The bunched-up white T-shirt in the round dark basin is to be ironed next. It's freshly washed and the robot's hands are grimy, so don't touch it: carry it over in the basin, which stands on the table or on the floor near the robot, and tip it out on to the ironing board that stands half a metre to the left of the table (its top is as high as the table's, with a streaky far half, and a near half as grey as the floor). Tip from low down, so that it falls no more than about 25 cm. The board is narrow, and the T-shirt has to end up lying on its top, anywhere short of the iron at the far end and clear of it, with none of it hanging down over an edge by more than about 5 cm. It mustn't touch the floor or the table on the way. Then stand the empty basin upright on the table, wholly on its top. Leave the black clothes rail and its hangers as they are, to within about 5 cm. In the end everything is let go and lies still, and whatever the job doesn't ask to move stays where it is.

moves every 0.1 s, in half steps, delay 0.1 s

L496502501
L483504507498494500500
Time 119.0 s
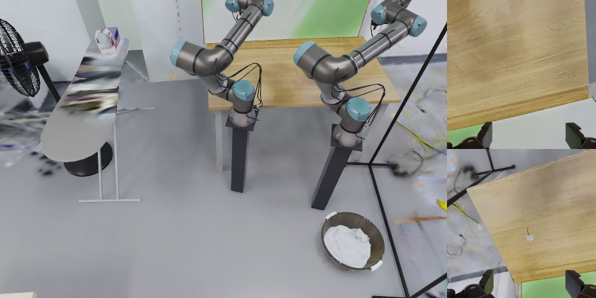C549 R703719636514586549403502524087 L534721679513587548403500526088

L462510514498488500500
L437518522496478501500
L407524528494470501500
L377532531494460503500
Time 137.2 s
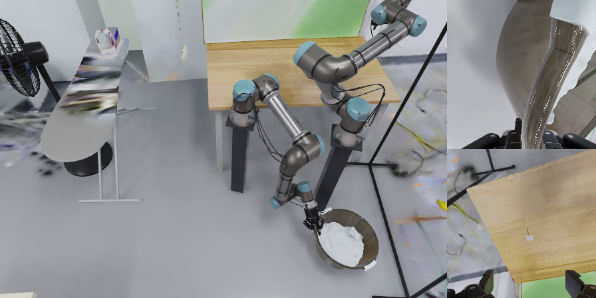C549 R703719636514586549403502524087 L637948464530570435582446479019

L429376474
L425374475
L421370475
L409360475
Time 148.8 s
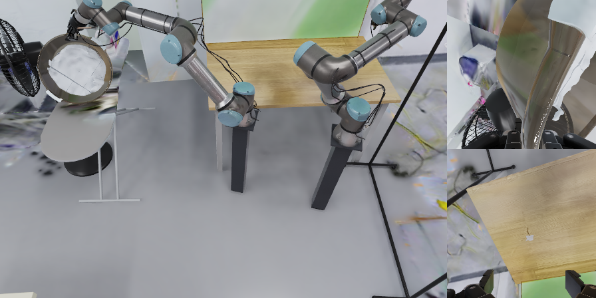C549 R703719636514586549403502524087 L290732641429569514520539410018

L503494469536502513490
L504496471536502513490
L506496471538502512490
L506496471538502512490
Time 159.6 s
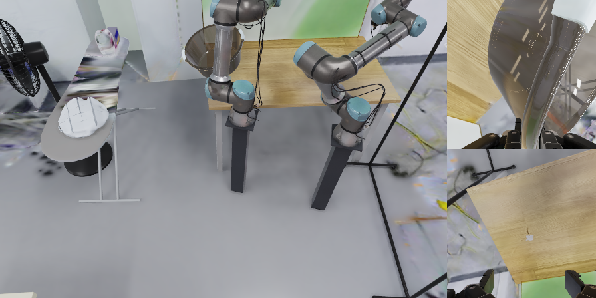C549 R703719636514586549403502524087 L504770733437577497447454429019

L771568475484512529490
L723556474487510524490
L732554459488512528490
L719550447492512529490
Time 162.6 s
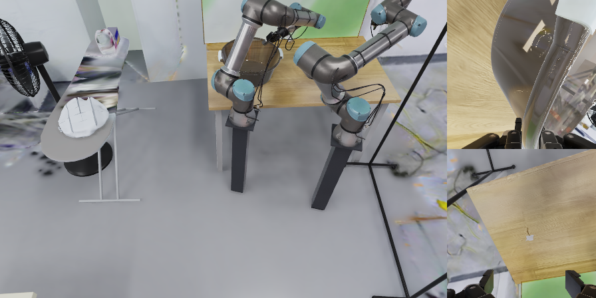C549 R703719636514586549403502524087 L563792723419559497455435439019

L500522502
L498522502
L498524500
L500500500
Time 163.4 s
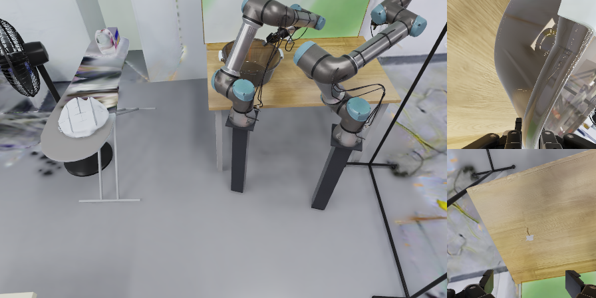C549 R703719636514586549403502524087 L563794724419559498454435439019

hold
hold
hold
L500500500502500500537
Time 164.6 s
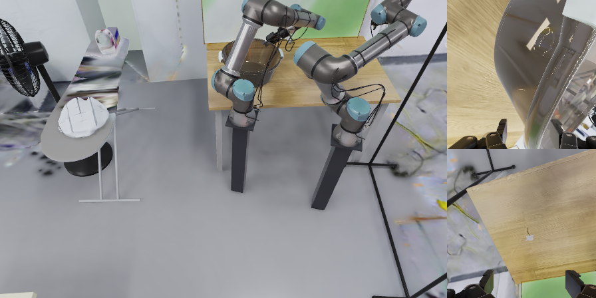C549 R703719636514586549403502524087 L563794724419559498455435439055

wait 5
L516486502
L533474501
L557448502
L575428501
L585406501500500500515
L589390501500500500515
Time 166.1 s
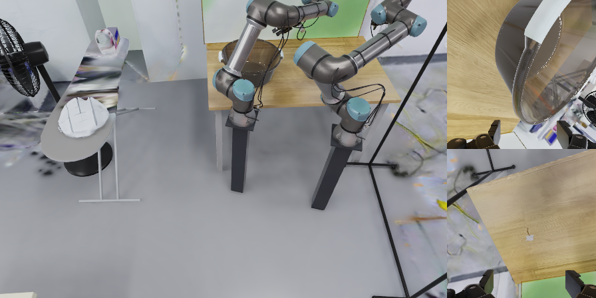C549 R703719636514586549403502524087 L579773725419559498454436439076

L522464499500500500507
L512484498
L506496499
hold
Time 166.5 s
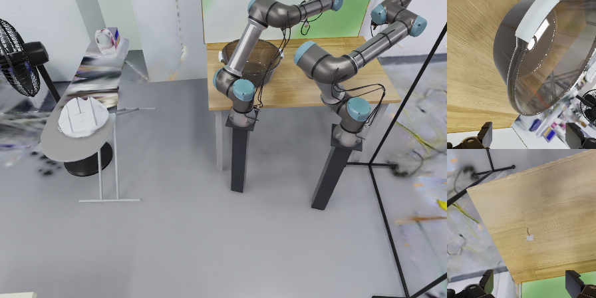C549 R703719636514586549403502524087 L583766725420559498454436439087

hold
hold
hold
hold
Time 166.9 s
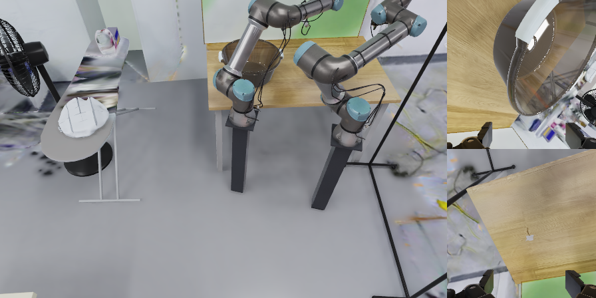C549 R703719636514586549403502524087 L583766724420559498454436439087

hold
hold
hold
hold
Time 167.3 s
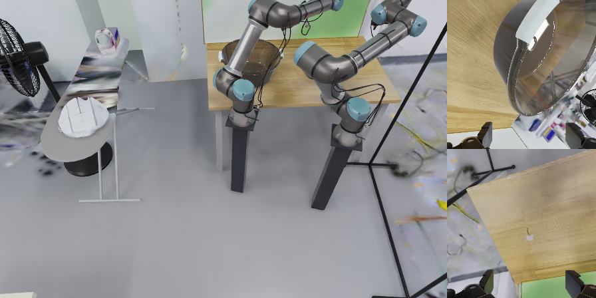C549 R703719636514586549403502524087 L583766724419559498454436439087

hold
hold
hold
hold
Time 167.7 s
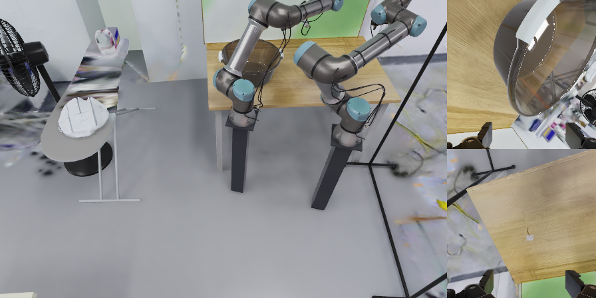C549 R703719636514586549403502524087 L583767724419559498454436439087

hold
hold
hold
hold
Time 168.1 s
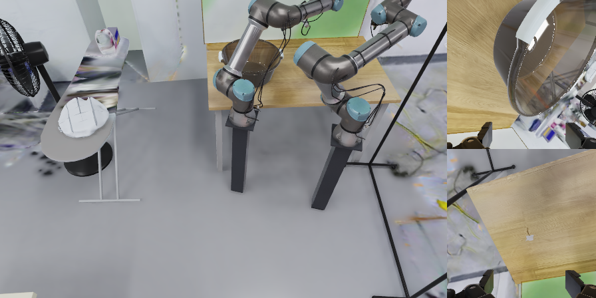C549 R703719636514586549403502524087 L583767724419559498454435439087

done
